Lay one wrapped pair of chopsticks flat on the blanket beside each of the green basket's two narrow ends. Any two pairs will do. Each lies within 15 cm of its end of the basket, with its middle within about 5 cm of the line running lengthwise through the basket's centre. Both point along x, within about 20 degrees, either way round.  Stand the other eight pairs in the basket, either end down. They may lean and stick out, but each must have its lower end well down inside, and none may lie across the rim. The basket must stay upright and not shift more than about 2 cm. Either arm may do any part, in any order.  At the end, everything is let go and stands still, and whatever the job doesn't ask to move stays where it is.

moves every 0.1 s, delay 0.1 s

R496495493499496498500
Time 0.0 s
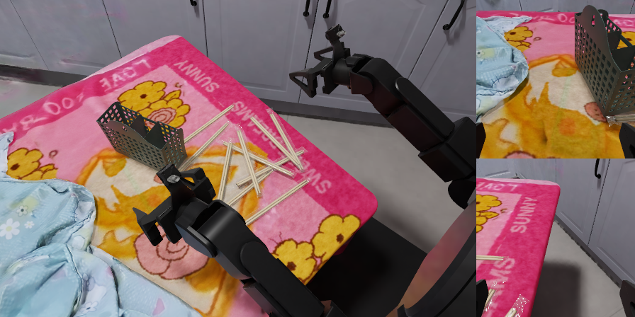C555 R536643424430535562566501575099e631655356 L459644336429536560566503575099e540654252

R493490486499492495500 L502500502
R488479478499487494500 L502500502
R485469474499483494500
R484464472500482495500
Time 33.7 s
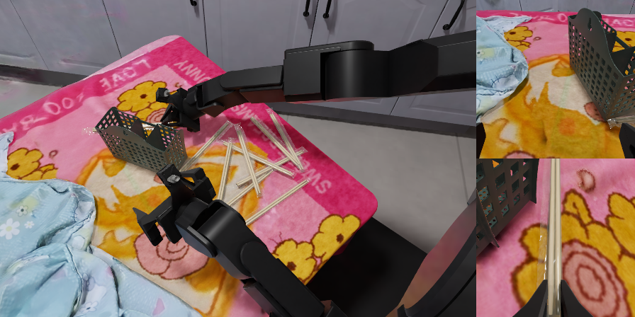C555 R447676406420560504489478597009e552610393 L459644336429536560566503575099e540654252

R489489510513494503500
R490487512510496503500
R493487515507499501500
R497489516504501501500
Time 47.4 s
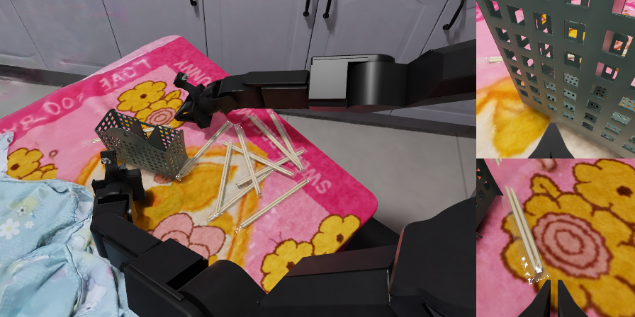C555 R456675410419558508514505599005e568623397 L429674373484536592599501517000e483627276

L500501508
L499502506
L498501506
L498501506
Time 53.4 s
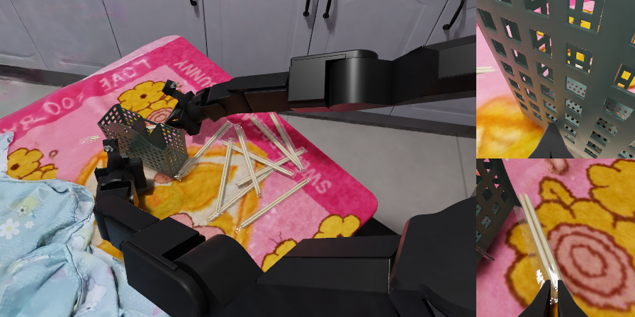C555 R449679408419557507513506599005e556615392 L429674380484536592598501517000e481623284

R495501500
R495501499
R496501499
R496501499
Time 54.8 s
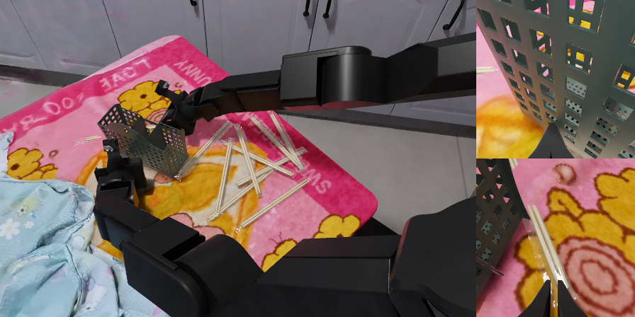C555 R447677406420559507513505599005e553613390 L429674380484536592598501517000e481623284

R514486496499500503500
R508481492499499504500 L500500501
R504480490498499505500 L500500501
R505485494498500504500 L500500501
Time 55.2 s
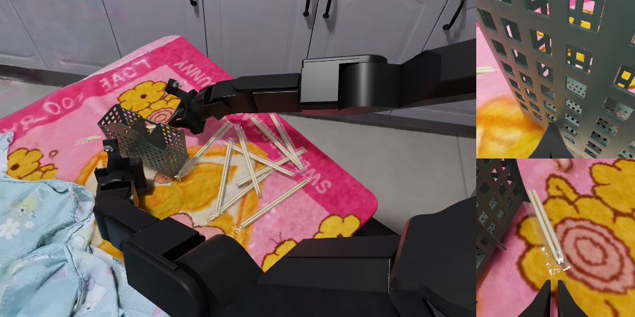C555 R452675405420560508512504599005e564621395 L429674380484536592598501517000e481623284

R508491498 L499499502
R509494500 L499499503
R508494499 L498498504
R505494499 L498497504
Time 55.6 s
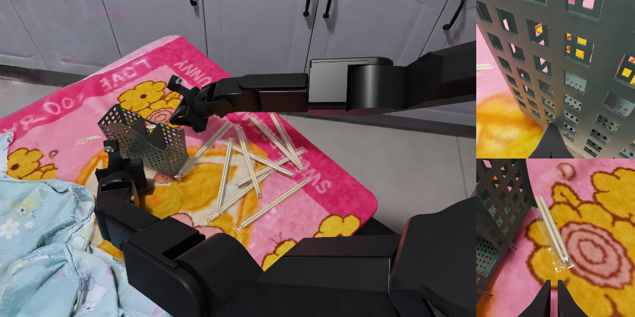C555 R454672404420559507512504599005e567623396 L429675380484536592598500517000e481623285

R504496499 L498497504
R503498500 L498497504
R504500501 L498497505
R504501501 L498497505
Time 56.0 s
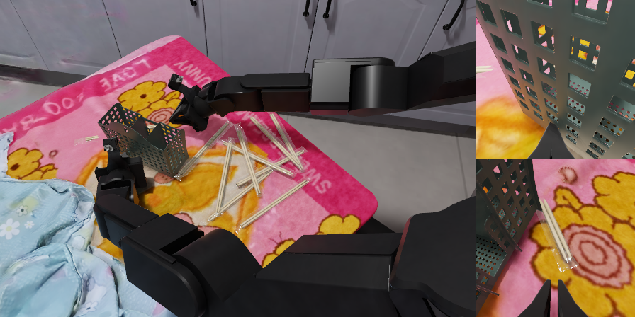C555 R454670404419558507511504599005e569624396 L428675381484536592598500517000e481622286

R504501501 L499497504
R503501501e502499503 L499498502
Re501497503 L499497501
L499498501
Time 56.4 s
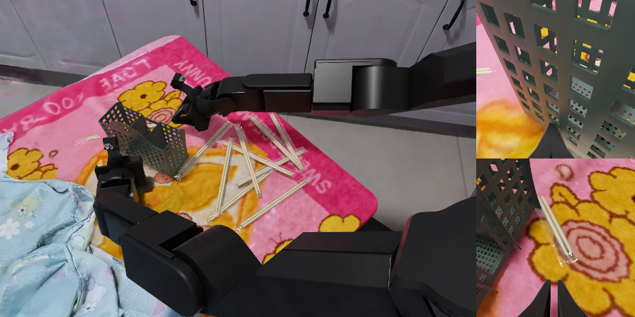C555 R456671404419558507513506599005e570625397 L428675382484536592598500517000e480621287

R497496499 L499498501
R497496499 L499498501
R498498499 L499498501
R498499498
R498498499
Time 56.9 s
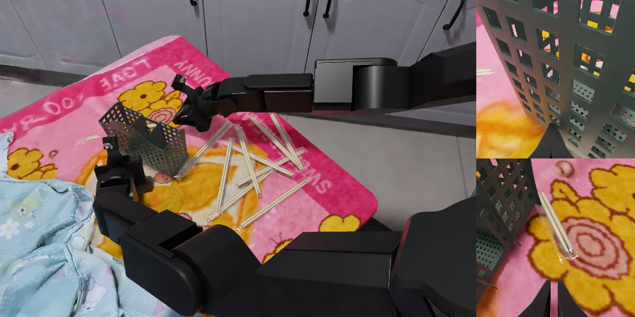C555 R456671404419558507513505599005e570625397 L428674382484536592598500517000e480621287

R499498501
R499498502
R499498501
R499498501
R499498501
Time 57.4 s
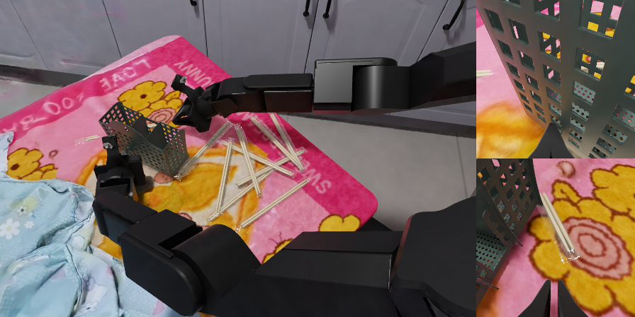C555 R456671404419558507512506599005e570624397 L428674382484536592598501517000e480621288

hold
hold
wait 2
R511491501 L503496488
R522481501 L505491475
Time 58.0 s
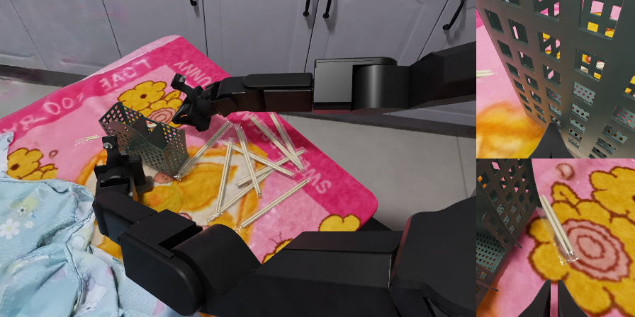C555 R456670404419559507513505599005e571625398 L428675382484537591599500517000e481622286

R530476505501502503500 L512486468500501501508
R536487506500505502500 L507489457496501502508
R537489506500506502500 L509483461496502503508
R525489503500504503500 L506482476499502503500
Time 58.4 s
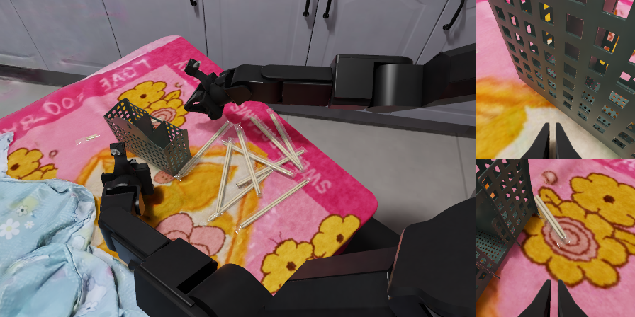C555 R466662408419558512518504598005e581628402 L435673373488543590599499514004e486630274

R524490509501504503500 L512484481499503503510
R529493516502507502500 L518488478495503501510
R536495522502509502500 L524490472494504502506
R529500517501506501500 L515491477496502502500
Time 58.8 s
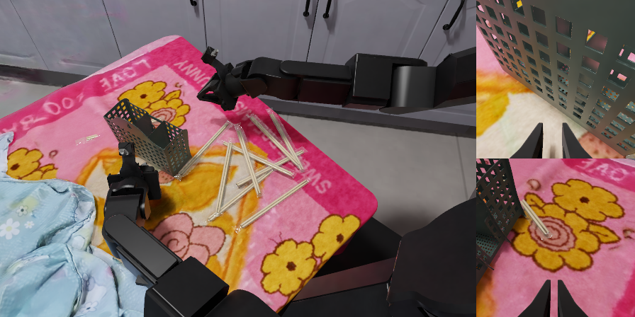C555 R474656412418554519526504597005e591630403 L443669368493548587600500508014e491635266

R526499515502506501500 L515488481496502502508
R529497519502508501500e525510496 L520488482495503502508
R535498522502508502500e531511495 L527488480494504502505
R529503519501507501500 L518492482496502502500
